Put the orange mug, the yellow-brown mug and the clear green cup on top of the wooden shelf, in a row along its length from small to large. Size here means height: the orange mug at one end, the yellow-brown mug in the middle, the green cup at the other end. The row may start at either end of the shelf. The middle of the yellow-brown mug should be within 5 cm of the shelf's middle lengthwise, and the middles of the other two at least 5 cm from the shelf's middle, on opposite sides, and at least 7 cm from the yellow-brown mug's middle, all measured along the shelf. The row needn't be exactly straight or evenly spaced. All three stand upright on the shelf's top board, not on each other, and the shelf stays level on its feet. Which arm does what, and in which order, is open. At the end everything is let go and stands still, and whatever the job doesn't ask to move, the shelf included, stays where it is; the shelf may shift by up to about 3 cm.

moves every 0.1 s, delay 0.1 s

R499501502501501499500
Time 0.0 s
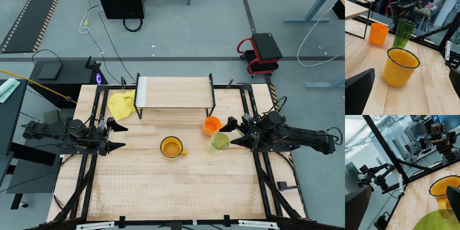C565 R562675306404489473471555579080 L453686306598518499506464407080

R497503507502504496500
R494506514504508492500
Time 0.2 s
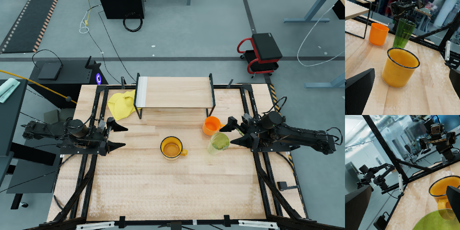C565 R562675307404491474474554580080 L453686306598518499505464407080

R492510521506511487500
R492514527508513483500
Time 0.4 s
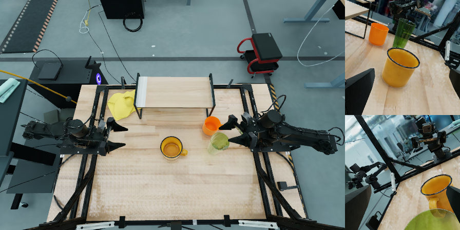C565 R560676311402500481484552584080 L453686306598518499505464407080

R495516530510514480500
R498518533511514477500
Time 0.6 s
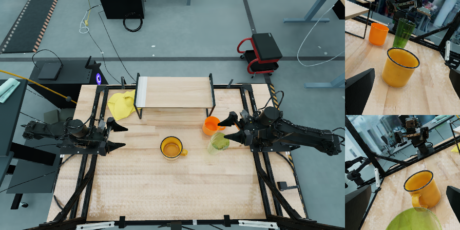C565 R559679317401514492499548588080 L453686306598518499505464407080

R503520535512513475500
R508520535512512473500
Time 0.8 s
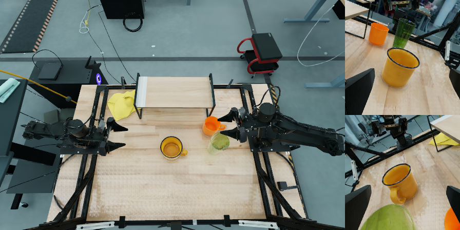C565 R559683324405531503516539591080 L453686306598518499505464407080

R513519532511510472500
R517517529510507472500
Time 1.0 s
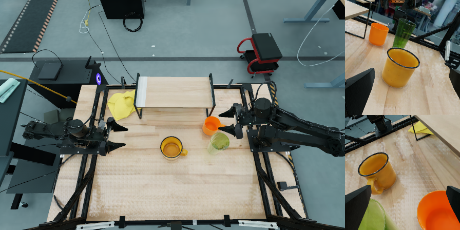C565 R561687331414548513529527592080 L453686306598518499505464407080

R520515526509505473500
R520513520507503476500
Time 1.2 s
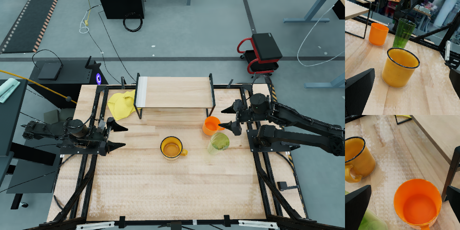C565 R565690336425563519536515592080 L453686306598518499505464407080

R519509516505502480500
R515506512503501485500
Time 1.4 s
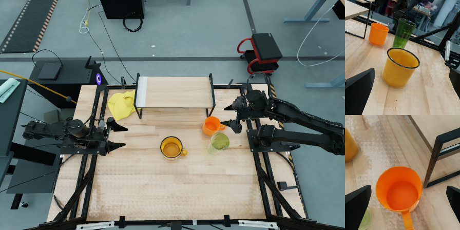C565 R569692339435572523539506592080 L453686306598518499505464407080

R509504506501500491500
R504502502500500496500
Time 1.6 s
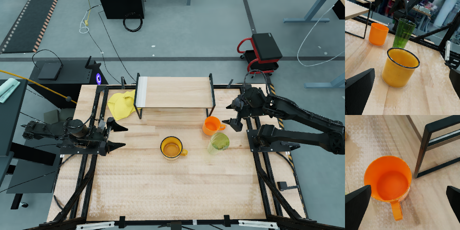C565 R571694341441578524539502592080 L453686306598518499505464407080

hold
hold
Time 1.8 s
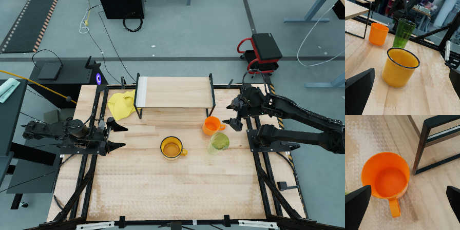C565 R571693341442578523539502592080 L453686306598518499505464407080

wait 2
R500502499500499499500
R498504497500495499500
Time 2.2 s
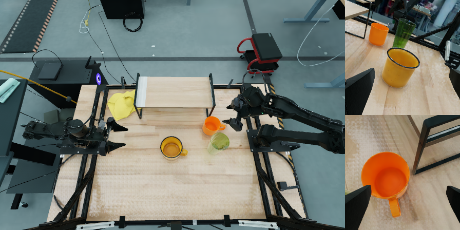C565 R571694341442578523539502592080 L453686306598518499505464407080

R496507494500489499500
R495511491499484499500
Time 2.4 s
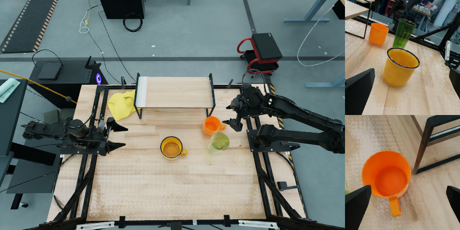C565 R571695340441579519533501594080 L453686306598518499505464407080

R494513488499480500500
R494513487499478502500
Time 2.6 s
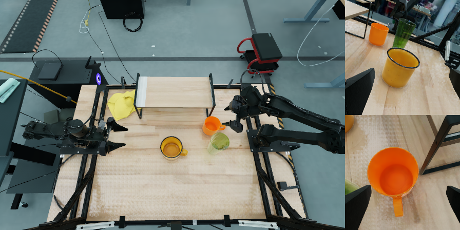C565 R569697338439579511521502598080 L453686306598518499505464407080

R493511485499476504500
R493509485500475506500
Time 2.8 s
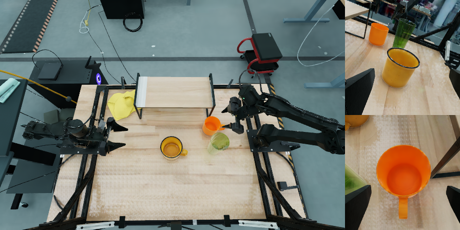C565 R568700335436577500504504600080 L453686306598518499505464407080

R494508485500476509500
R495506487500478511500
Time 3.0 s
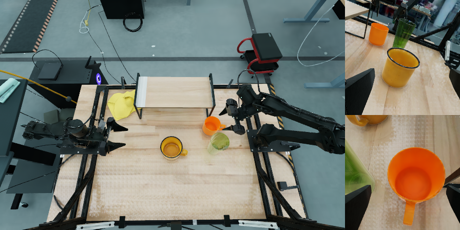C565 R567701332433573488486503599080 L453686306598518499505464407080

R496503489501480512500
R497501490501483511500
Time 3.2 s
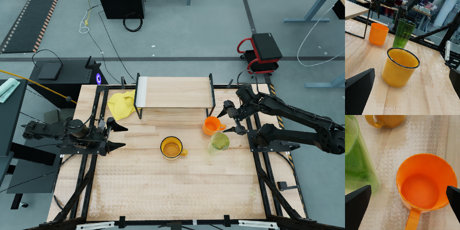C565 R566702329429567479473502596080 L453686306598518499505464407080

R497499492501486511500
R498498495501490509500
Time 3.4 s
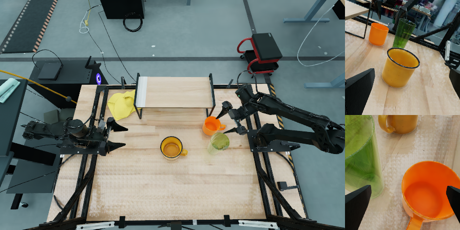C565 R565701328427562472463499593080 L453686306598518499505464407080

R499499497501494506500
hold
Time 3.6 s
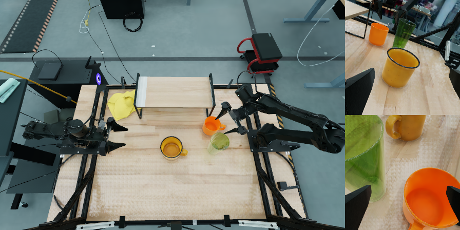C565 R565701327425559469459496591080 L453686306598518499505464407080

hold
hold
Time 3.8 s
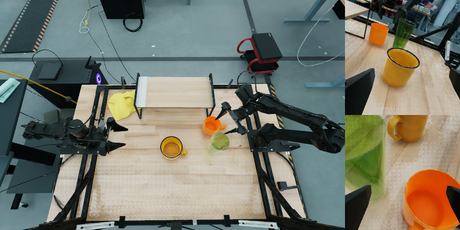C565 R565701327425558469459496591080 L453686306598518499505464407080

hold
hold
R498506498500500500462
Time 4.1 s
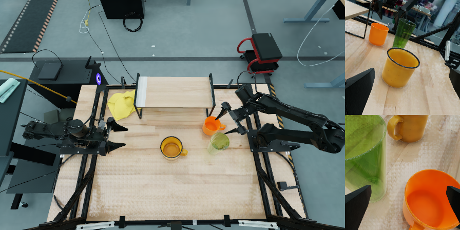C565 R565701327425558469459496591080 L453686306598518499505464407080

R495511497500500500462
R493513496500500500475
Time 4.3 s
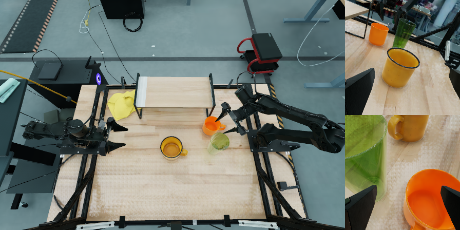C565 R564703326425558468459496591049 L453686306598518499505464407080

R494513497500501500494
R495513497
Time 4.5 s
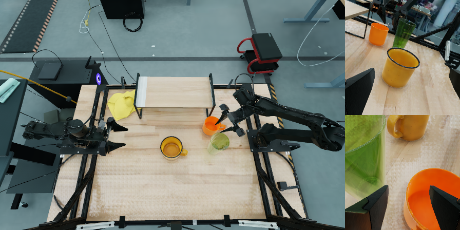C565 R563706325425558469459496591043 L453686306598518499505464407080

R495511497
R495510497
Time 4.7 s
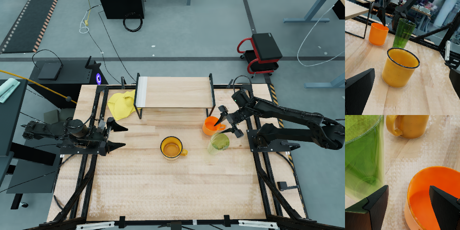C565 R562708325425558469459496591043 L453686306598518499505464407080

R496509498
R497506498
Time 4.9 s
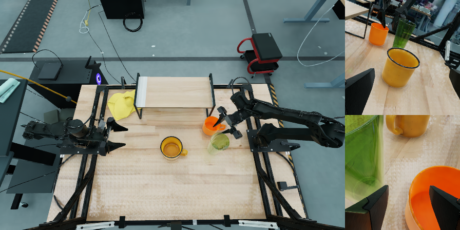C565 R561710324425558469459496591043 L453686306598518499505464407080

R497505498500500499487
R497506499500500499487
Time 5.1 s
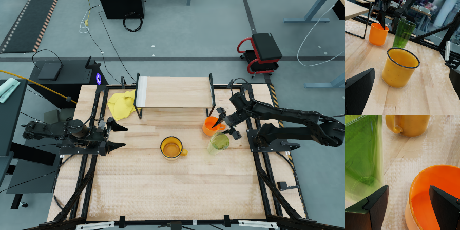C565 R561711324425559469459496591038 L453686306598518499505464407080

R498505499500500500492
R499502500500500500469
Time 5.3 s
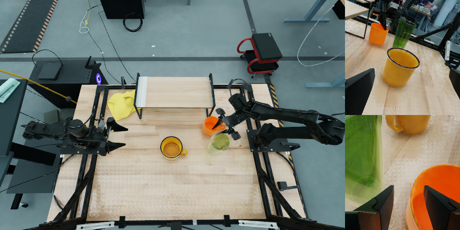C565 R560712324425559469459496591031 L453686306598518499505464407080

R500501499499500500470
R500500500500500500483
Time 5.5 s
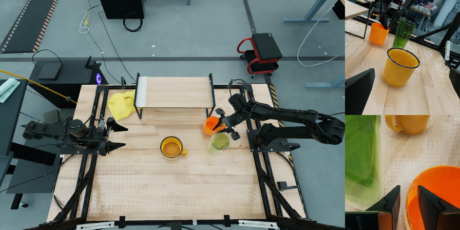C565 R560712324425559469459496591010 L453686306598518499505464407080

R500497500500499501491
R500498499500499500492
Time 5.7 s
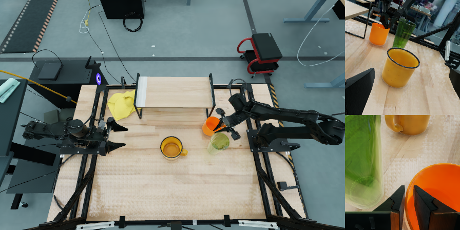C565 R560712324425559469459496591009 L453686306598518499505464407080

R500499500500500500492
R501494499
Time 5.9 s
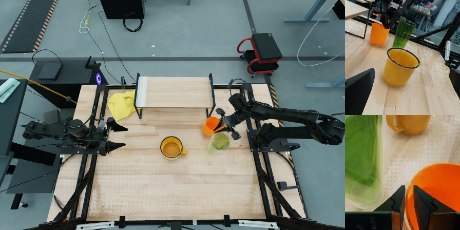C565 R560712324426559469458496591008 L453686306598518499505464407080

R503488498
R504485498
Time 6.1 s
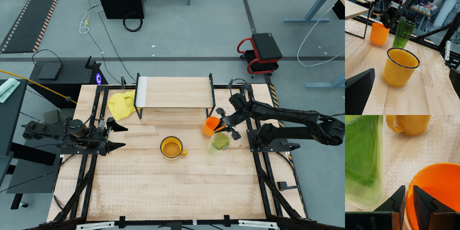C565 R561710324425559469459496591008 L453686306598518499505464407080

R504485497
R502488498
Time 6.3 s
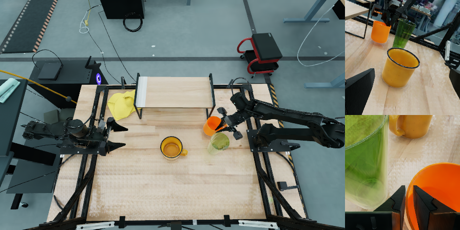C565 R562707323425559469459496591008 L453686306598518499505464407080

R501494499
hold
